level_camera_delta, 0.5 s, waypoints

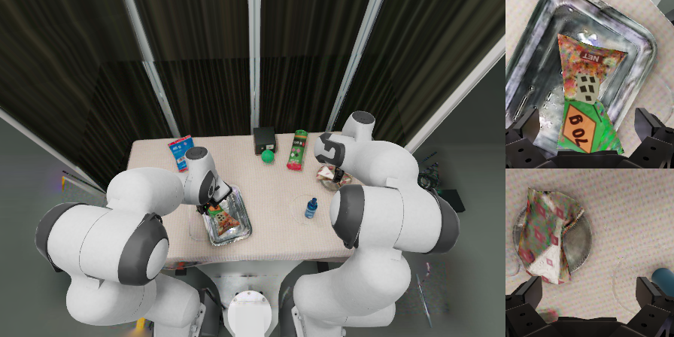R 350 964 597, 0 100 0, -29 1 -96, 85. L -144 1016 467, 8 99 -9, -69 -1 -73, 85. Camera 1135, 0 84 54, 100 0 0

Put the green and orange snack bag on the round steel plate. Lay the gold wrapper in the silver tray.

R537551558499513500500 L507514506496505496500
